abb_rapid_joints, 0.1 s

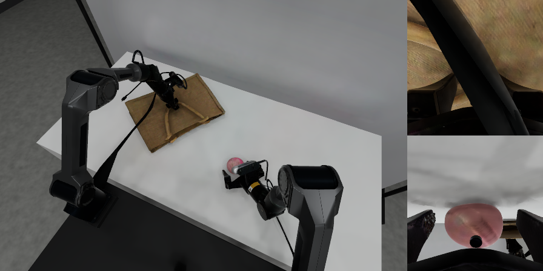R joints 19 138 -36 -22 -62 0, 336 -73 23, 57 61 -55, -72 69 2, 99. L joints 4 136 -95 -17 41 50, 497 298 60, 27 -19 -95, 56 83 -1, 47. Camera 12 -77 779, 46 21 -86, 42 -91 0
T_ROB_R: MoveAbsJ [18.8,138.1,-36.2,-22.3,-61.6,-0.2], vmax, fine, tool0;
T_ROB_R: g_MoveTo 99.4;
T_ROB_L: MoveAbsJ [3.9,135.7,-94.8,-16.8,41.0,50.2], vmax, fine, tool0;
T_ROB_L: g_MoveTo 47.3;

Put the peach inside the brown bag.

T_ROB_R: MoveAbsJ [19.5,139.3,-38.1,-20.6,-61.1,-0.2], vmax, fine, tool0;
T_ROB_L: MoveAbsJ [3.9,136.7,-94.6,-16.8,40.4,50.5], vmax, fine, tool0;
T_ROB_L: g_MoveTo 45.9;
